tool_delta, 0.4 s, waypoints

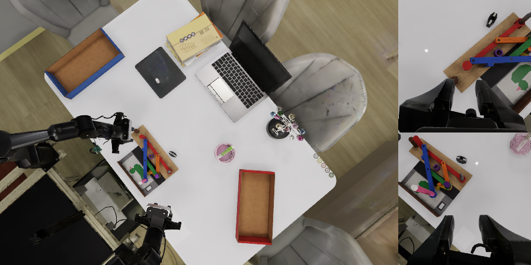R -140 901 -209, 5 88 47, 98 6 -20, 35. L -287 970 75, 44 90 -4, -8 -1 -100, 29. Camera 1063, 0 100 9, 100 0 0

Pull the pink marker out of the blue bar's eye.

R500489513508498503501 L493512509493494501499
